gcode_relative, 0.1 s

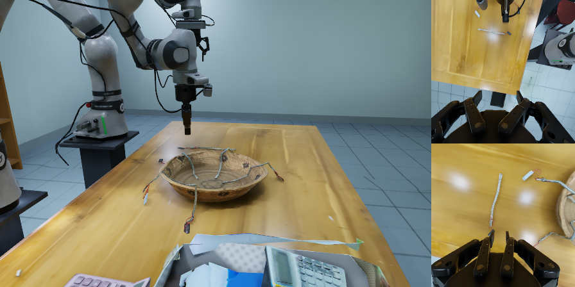R 358 215 86, 1 2 -100, 24 -97 -1, 33. L 309 526 320, 0 0 -100, -98 -19 0, 87. Camera 646 -858 391, -16 94 -31, 99 17 0

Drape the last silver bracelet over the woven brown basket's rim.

T1 G91 G1 X-1.3 Y4.1 Z-5.1 A-0.2 B0.0 C-0.8 S33.1
T2 G91 G1 X0.0 Y0.0 Z0.0 A0.0 B0.0 C0.0 S86.6
